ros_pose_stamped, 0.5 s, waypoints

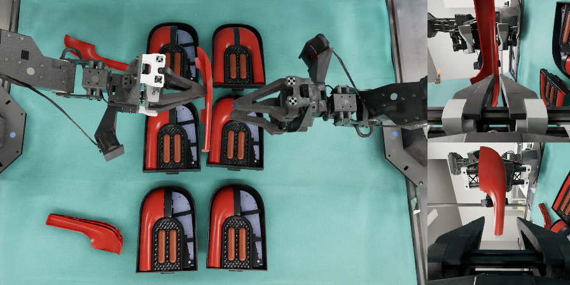R -3 -56 219, -2 100 1, -1 1 -100, 46. L 26 8 215, -4 -98 -19, 0 19 -98, 5. Camera -192 -10 791, 23 -1 -97, 1 -100 1
right_pose: {position: {x: -0.0026, y: -0.0557, z: 0.2194}, orientation: {x: -0.703, y: -0.004, z: 0.009, w: 0.711}}
right_gripper: {position: 0.0462}
left_pose: {position: {x: 0.0264, y: 0.0078, z: 0.2147}, orientation: {x: -0.012, y: -0.771, z: 0.637, w: 0.013}}
left_gripper: {position: 0.0051}

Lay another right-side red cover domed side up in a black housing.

right_pose: {position: {x: -0.0161, y: -0.0150, z: 0.2228}, orientation: {x: -0.741, y: 0.008, z: 0.016, w: 0.671}}
right_gripper: {position: 0.0378}
left_gripper: {position: 0.0000}
